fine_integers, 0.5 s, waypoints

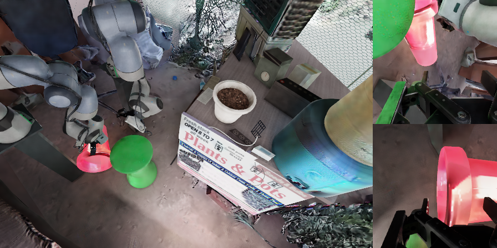R 81 -126 325, -13 -38 -92, -87 48 -8, 87. L 192 121 568, -61 -42 -67, -55 -38 74, 84. Camera 868 -156 1540, -30 47 -83, 75 66 10
8074,-12627,32466,14051,-24332,3869,8736,19168,12145,56786,20823,-11011,-4839,8411

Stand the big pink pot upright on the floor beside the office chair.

7945,-12967,32787,13785,-24381,3678,8765,19166,12147,56784,20823,-11014,-4840,8422
